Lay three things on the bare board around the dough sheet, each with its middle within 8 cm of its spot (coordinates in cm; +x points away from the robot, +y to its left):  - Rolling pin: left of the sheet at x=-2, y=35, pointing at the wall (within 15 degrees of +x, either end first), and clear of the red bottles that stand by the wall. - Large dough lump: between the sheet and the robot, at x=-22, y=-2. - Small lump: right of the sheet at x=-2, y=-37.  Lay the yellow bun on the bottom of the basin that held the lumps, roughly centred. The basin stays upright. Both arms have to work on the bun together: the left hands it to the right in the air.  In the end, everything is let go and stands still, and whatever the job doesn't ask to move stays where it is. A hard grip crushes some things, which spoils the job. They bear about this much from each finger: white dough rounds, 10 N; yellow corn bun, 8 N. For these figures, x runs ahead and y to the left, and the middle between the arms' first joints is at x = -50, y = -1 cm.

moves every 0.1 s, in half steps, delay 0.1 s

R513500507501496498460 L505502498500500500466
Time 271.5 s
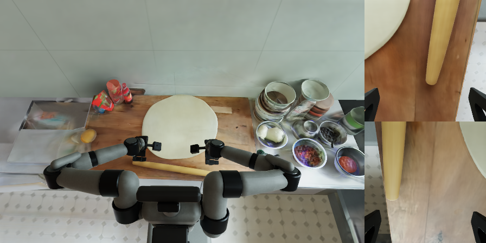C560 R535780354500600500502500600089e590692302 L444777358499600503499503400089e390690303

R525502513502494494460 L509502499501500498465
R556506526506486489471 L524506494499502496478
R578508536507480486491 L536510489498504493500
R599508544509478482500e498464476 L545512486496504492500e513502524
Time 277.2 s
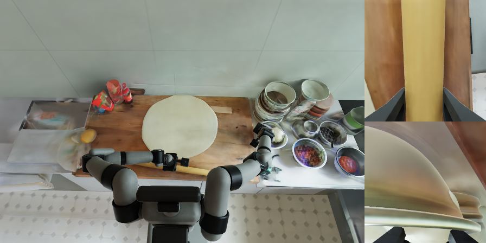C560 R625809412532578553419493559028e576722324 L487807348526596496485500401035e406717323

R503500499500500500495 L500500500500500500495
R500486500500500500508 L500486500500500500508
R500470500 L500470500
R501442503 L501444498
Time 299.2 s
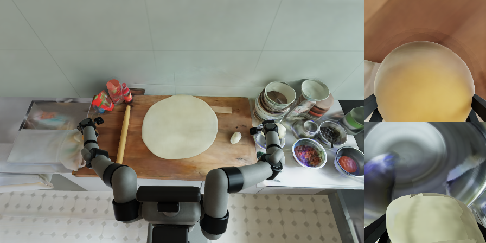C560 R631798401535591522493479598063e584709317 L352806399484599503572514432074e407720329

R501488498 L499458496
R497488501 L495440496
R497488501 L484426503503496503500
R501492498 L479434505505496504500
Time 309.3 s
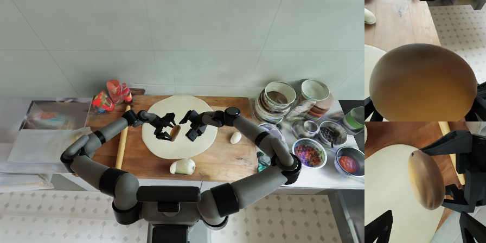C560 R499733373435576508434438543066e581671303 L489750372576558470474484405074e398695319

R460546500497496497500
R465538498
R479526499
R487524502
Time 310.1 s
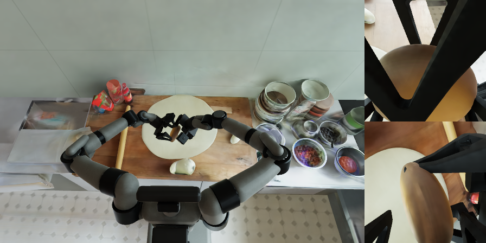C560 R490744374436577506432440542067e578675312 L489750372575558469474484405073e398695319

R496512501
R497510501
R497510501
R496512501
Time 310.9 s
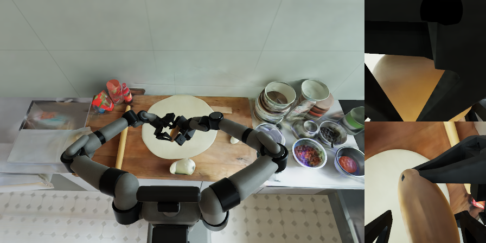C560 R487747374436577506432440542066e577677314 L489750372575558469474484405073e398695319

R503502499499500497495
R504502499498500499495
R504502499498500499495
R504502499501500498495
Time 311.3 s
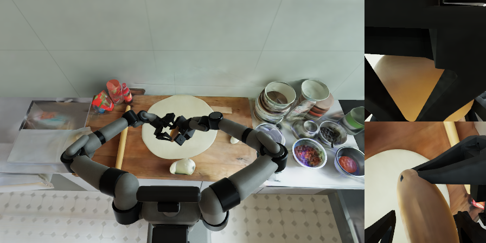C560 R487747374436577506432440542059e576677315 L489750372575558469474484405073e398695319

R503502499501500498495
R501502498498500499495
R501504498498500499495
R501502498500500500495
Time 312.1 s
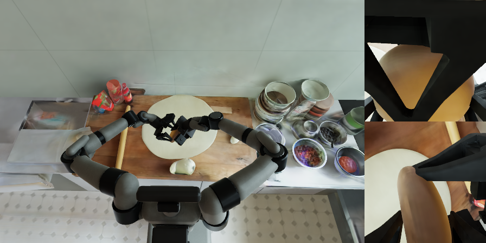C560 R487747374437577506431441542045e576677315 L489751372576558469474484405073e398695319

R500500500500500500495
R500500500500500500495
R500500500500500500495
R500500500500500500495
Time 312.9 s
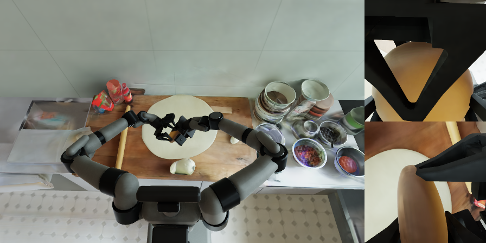C560 R488748374437578506431441542035e576677315 L489751372576558469474484405073e398695319

hold
hold
hold
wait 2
L500500500500498500518
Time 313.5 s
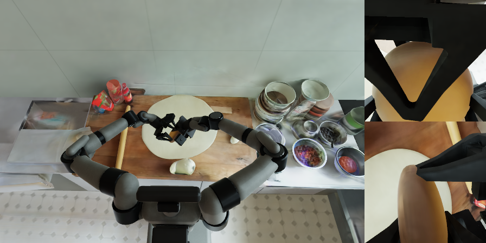C560 R488748374437578506431441542035e576677315 L489751372576558469474484405073e398695319

L500500500500500500518
L502500501500500500511
hold
hold
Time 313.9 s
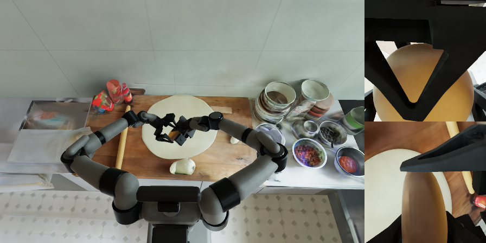C560 R488748374437578506431441542034e576677315 L490751372576558469474484405089e398695319

hold
L495496502
L490492505
L475480510
L463474514
R508500501500504500500 L443464522
R517500500500510500500 L434458523
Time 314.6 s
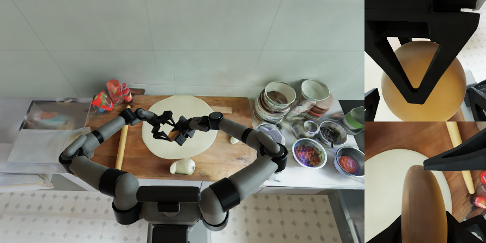C560 R488748374437578506431441543034e577677314 L485746374576558469473484405089e397693317

R540502501503520499500 L423462515
R556498505505528498500 L415472506
R580502509506538496500 L409482493
R593504512506542496500 L409486489
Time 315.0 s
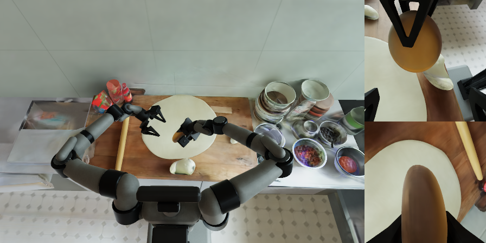C560 R496750374441579515437443552034e580675308 L471739376576558469473484405089e394688312

R608514513506546496500 L427492489
R615520517508546496500 L449496495
R616526514508546496500 L476498496
R617528516506546494500 L491502497
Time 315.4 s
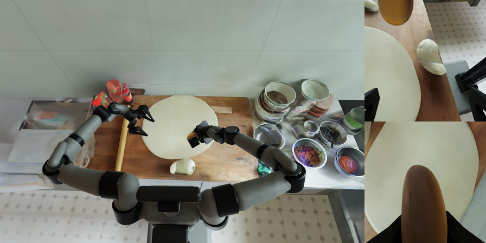C560 R517754376451581533454444568034e584672296 L459737375575559470474485405089e392685306

R616528514506546494500 L497502497
R614528515508544494500
R617530512506546496500
R617534510504546495500
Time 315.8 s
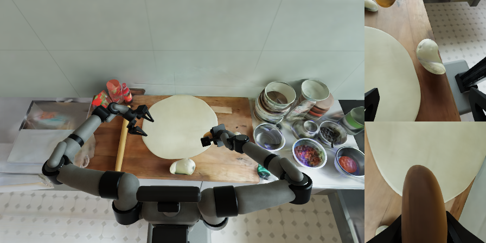C560 R539760378468581549474443578034e586672288 L458737375575558470474485405089e391685306

R622534514506546494500
R621534513506546494500
R620536509504546495500
R620534509505546493500
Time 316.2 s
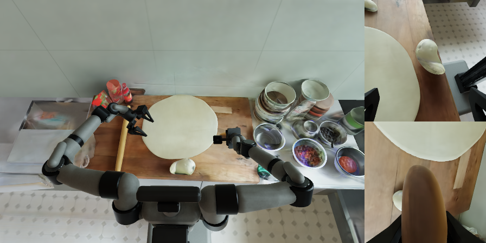C560 R562768380488581557497442581034e587674287 L458737374576558470474485405089e391685306

R621532511506546494500
R618530514506544494500e513530517
R618532514505544491500
R617540506505546493500
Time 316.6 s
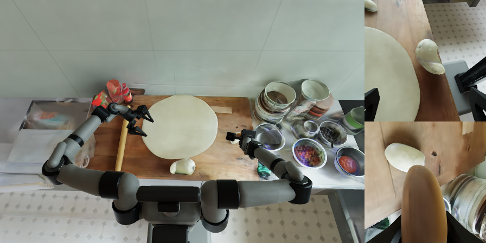C560 R585774383510579560521439577034e589678290 L458737374576558470474485405089e391685306

R623544501503546492500
R617536510505544493500
R590528515505536493500
R579524511505532493500
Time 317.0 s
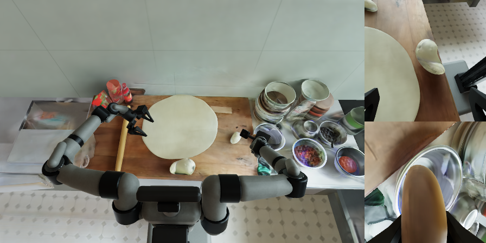C560 R610782383532578554542437566034e590685295 L458737374576558470474485405089e391685306

R554518509504520495500
R536512506503512497500
R516504503501506498500
R508494507
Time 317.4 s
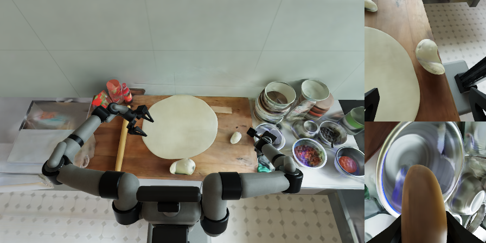C560 R620786383540577549549436559034e590689299 L458737374576558470474485405089e391685306

R503492510
R504492508
R504492508
R502492507
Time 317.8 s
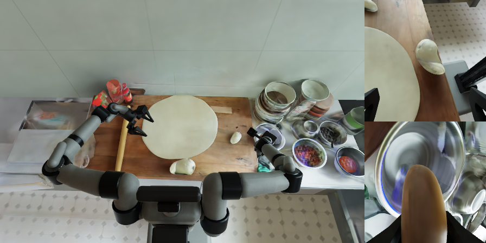C560 R620786384541577549549436559034e590690300 L458737374576558470474485405089e391685306

R502494505
R502494505
R503496503
R501496503
hold
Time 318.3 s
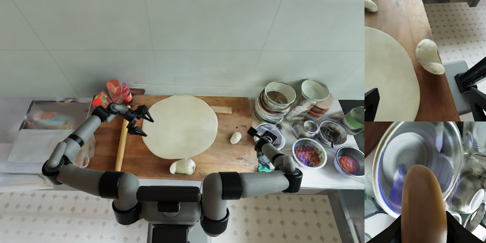C560 R620785384541577549549436559034e590690300 L458737374576558470474485405089e391685306

hold
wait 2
R506508508
R513516517
R524532534
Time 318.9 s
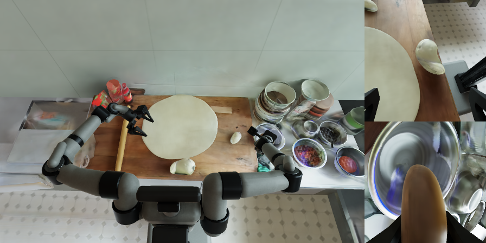C560 R622785386542576550549435558034e590691301 L458737374576558470474485405089e391685306

R530548542
R527558544
R522560540
R515560531
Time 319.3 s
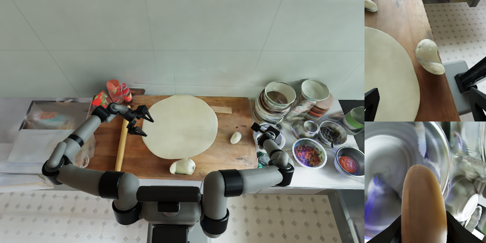C560 R629790395543574551548433557034e587699308 L458737374576558470474485405089e391685306

R510560520
R505562510
R503560510
R502552507
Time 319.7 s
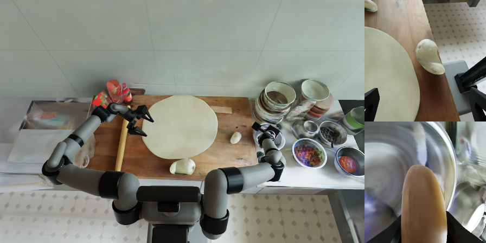C560 R633799401543575551548433557034e584709315 L458737374576558470474485405089e391685306

R499546502
R496542499
R498536499
R499530502
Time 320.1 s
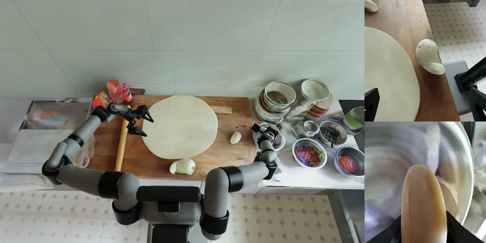C560 R634806402543575551548434557034e580715319 L458737374576558470474485405089e391685306

R501526503
R507520505
R511516506
R511514506
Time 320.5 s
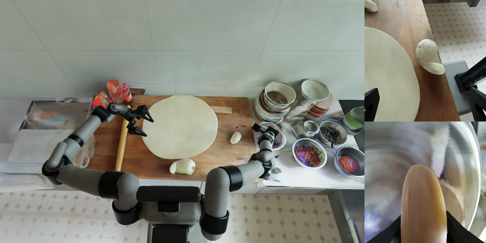C560 R637808404543575551548433557034e577719322 L458737374576558470474485405089e391685306

R508514507
R506516506
R505518504
R499520497
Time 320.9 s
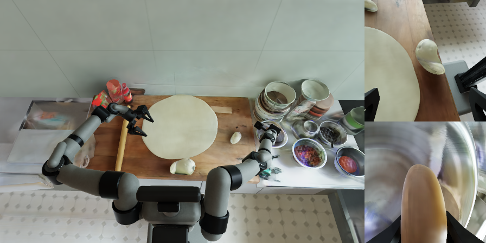C560 R640807408543574551548433556034e575723325 L458737374576558470474485405089e391685306

R493524491
R489518494497498501514
R492512497497498501513
R494510498497498501508
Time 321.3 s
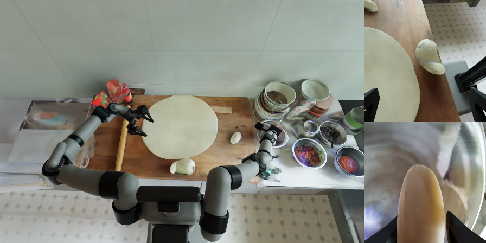C560 R641809407543575551548433557043e575725324 L458737374576558470474485405089e391685306

R492510497
R492510497
R494508498
R495504496
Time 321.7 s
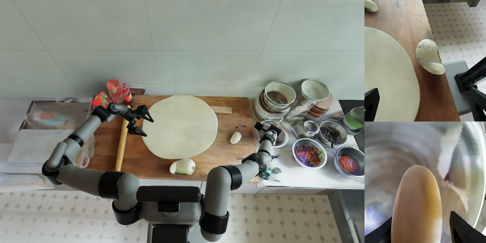C560 R641809407543575551548433557046e575725324 L458737374576558470474485405089e391685306

R493502495
R494494494
R500478494
R499468496
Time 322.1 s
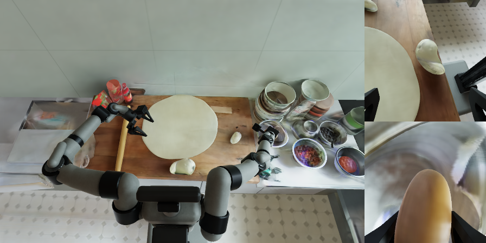C560 R637812406541577549549436560046e574723324 L458737374576558470474485405089e391685306

R503466491
R505464487
R500464487
R499464485e537460467
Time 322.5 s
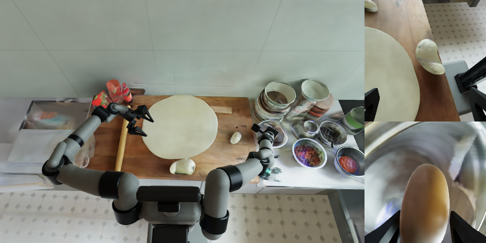C560 R634808403540577550549436560046e576717323 L458737374576558470474485405089e391685306

R500464481e535462468
R500462477
R499458474
R494442476
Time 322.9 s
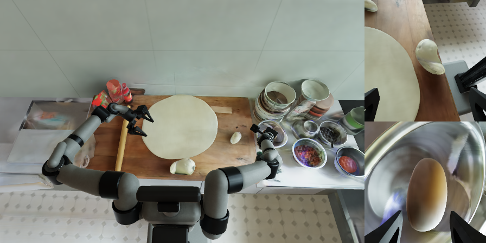C560 R631803400540577550549436560046e582709317 L458737374576558470474485405089e391685306

R490432473
R484426462
R478426454
R475432451
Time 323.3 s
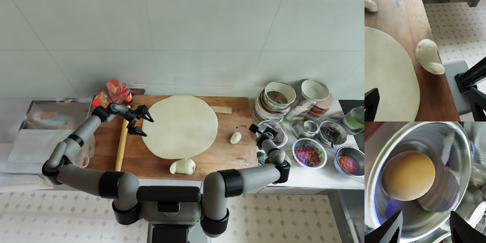C560 R625792393540577550548436560046e586697309 L458737374576558470474485405089e391685306

R476436449
R484452462
R492466474
R503482486
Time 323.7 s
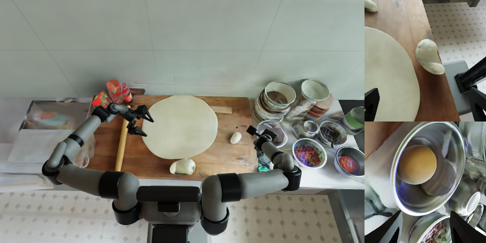C560 R619783385540576550548435559046e589687301 L458737374576558470474485405089e391685306

R505494491
R506496496
R506498496
R506498496
R506498496
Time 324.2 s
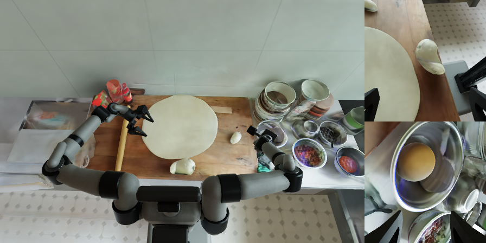C560 R619781384541576550548435559046e589686300 L458737374576558470474485405089e391685306

R505498498
R503498499
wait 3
L489508500501500504495
L478516501503500510495
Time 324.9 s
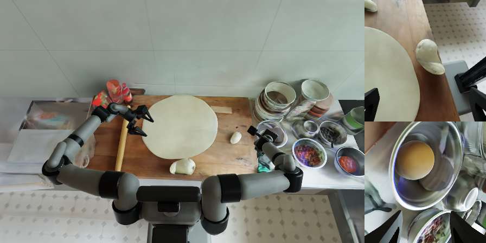C560 R620781384541576550548435558046e589686299 L458737374576558470474485405089e391685305

L449532501507498517495
L427544504508498524495
L408558503510496531495
L406564501509498533495
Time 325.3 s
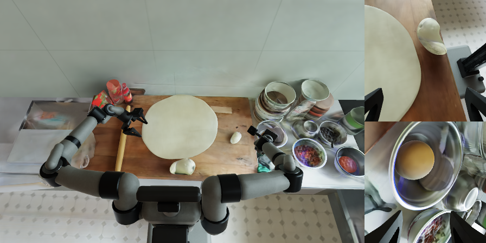C560 R620781384541576550548435558046e589686299 L448743375567569474476486404080e391684303

L404564502510498531495
L402562506512496532495
L403564504511496534495
L404562502511498534495
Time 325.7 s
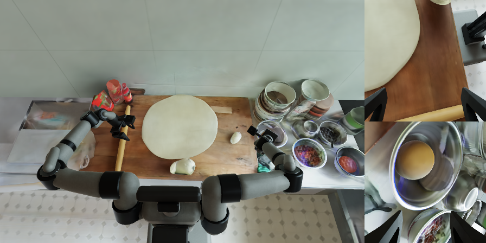C560 R620781384541576550548435558046e589686299 L429756375550584480480488403073e390683300

L404562502512498532495
L404562502512498532495
L404562502512498532495
L406562503512498532495
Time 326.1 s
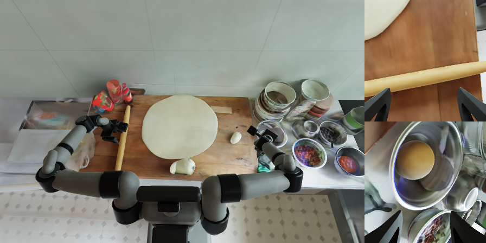C560 R620781384541576550548435558046e589686299 L410768376529595488483493402065e389684299

L404562500511496534495
L403562499509496533495
L404562502510496531495
L406562503512496532495
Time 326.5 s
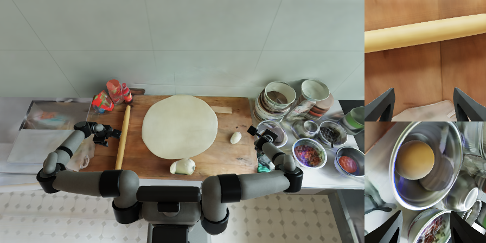C560 R620781384541576550548435558046e589686299 L391780376507600496485497401057e388686299

L425562501508498526495
L442562501506498519500
L466556505505500510500
L482550504
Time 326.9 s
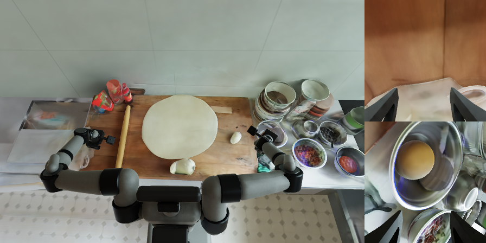C560 R620781384541576550548435558046e589686299 L375791376490600501487500401051e388691300

L492536504
L498524506
L503510510
L501502509
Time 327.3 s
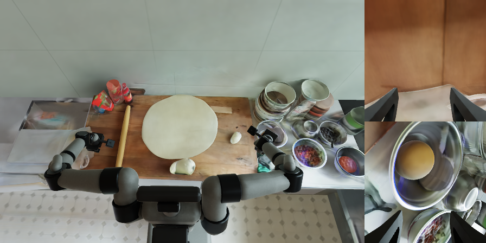C560 R620781384541576550548435558046e589686299 L373798375489599500488499401051e388695302

L504500508
L502500507
L502500505
L502500505
L502500505
L503500503
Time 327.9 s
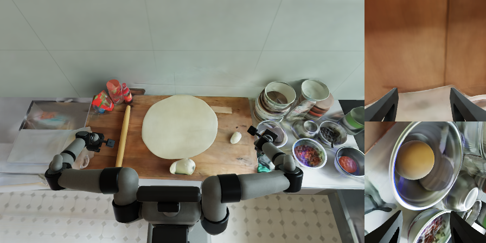C560 R620781384541576550548435558046e589686299 L373798375489599501487500401051e388695303

hold
hold
hold
L495508502499494497495
L492516504500488494495
